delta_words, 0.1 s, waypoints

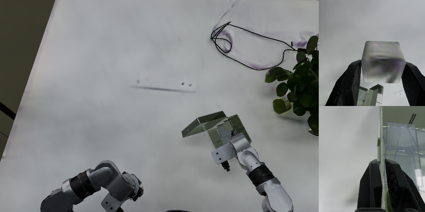R 293 947 265, 22 96 19, -42 -9 91, 8. L -66 865 123, 14 98 15, -72 -1 70, 43. Camera 1057, 1 91 42, 100 -2 0

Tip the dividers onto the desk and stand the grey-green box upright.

R right 17 up 13 away 16 tipaway 7 ccw 7 tipright 8 close 8 L near 1 cw 1 close 16
